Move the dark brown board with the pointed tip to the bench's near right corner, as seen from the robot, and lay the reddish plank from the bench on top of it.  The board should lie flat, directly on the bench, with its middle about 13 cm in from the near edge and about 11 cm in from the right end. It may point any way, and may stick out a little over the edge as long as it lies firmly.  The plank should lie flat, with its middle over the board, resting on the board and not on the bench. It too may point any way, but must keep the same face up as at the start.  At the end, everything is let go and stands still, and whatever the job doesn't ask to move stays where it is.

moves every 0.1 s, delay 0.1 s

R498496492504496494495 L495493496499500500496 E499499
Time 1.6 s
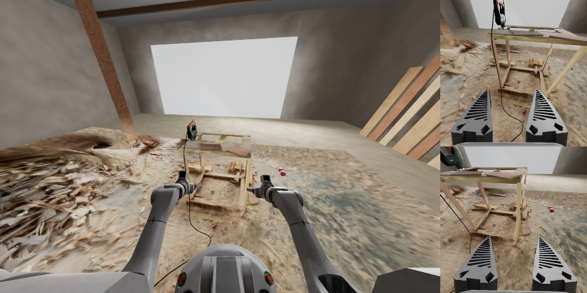C527 R560666410495566575600504503119e553605260 L445657413503561579600499496119e436604263 E500527

R496493484507493488495 L490487492497500500495
R498495478508492486493 L488484491497501500492
R499495478509491486500 L490483492497501500500
R499495477509491485494 L489483492497501500494
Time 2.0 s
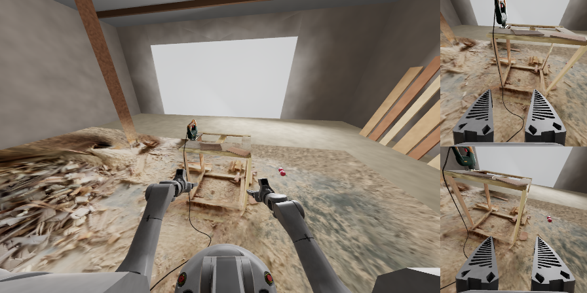C527 R557662404496557582598486514110e557606248 L440652409504564576600499496109e434603264 E500527

R498495477508491485495 L489482492497501500500
R497494477508491486493 L488482492497501501494
R498493478509491486495 L489482492497501500500
R496494478509491486493 L489482492497501500493
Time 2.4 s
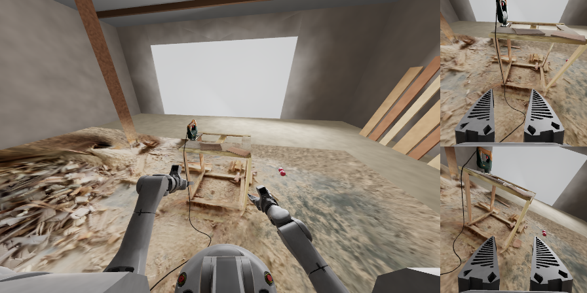C527 R555659396496547588591465523101e565606234 L436645406504568573600499495101e429601266 E500527

R495494478509491486495 L489482492497500500495
R495494478509491485494 L489482492497500500494
R495494477508491485500 L486483491496500501500e435467506
R495495477508491486493 L477481489494500503494e430459509
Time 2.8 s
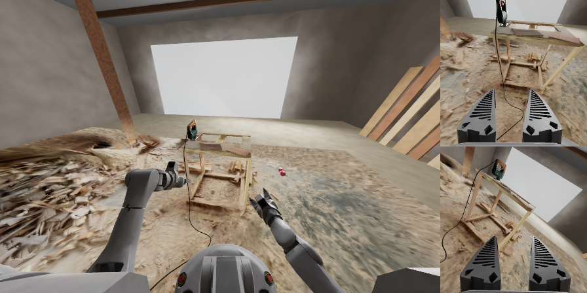C527 R553656388494536593578444527092e573604224 L435640403507569572600497493092e420597267 E500527

R494494478509491486495 L473478486494500503496e436456509
R494496477508490486493 L471475484494500503493e443456509
R494496477508490486495 L469473484494499503495e451457508
R494495478508491486493 L470474486495499503494e461461507
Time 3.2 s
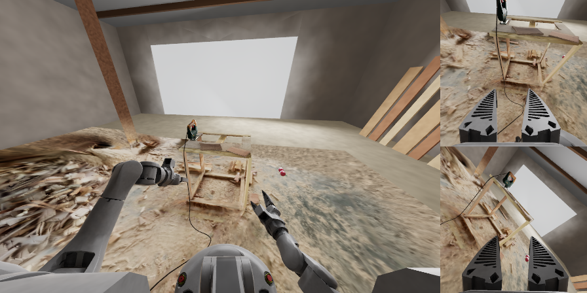C527 R551652379488525596562426527082e581600218 L431634399508574567600497492082e404586269 E500527

R493495478508491486500 L472476490496499503500e470466506
R493495478509490486494 L476480493497500503494
R493495477508490486500 L482483493497500502496
R493495477508491485493 L485483492497500501493e482473503
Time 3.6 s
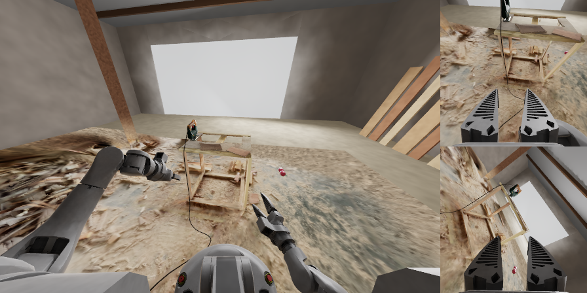C527 R549649371480516597542412523074e589596215 L423626394506578562600498492074e394575271 E500527

R493495477508491486495 L484483493497500502495e480468502
R493496477508490486493 L480482493497500502494
R493495477508490486495 L482481493497500501500
R496499486504494492500 L488488496e486472498
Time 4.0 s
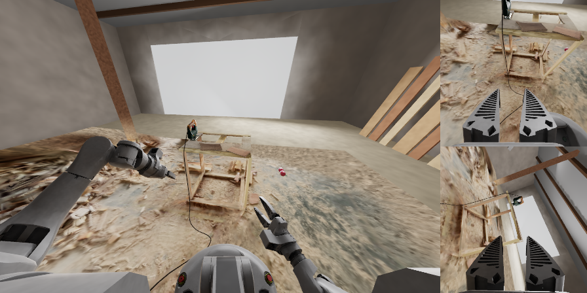C527 R547646363470508595521403515064e595592213 L419620391507581558600498491065e388564271 E500527

R496500487504495493495 L489490497499500502495e486469497
R494497485506494491495 L489488496499500501495
R495498485505494491500 L491487496499500501500
R498500491502497495500 L495493498e492475498
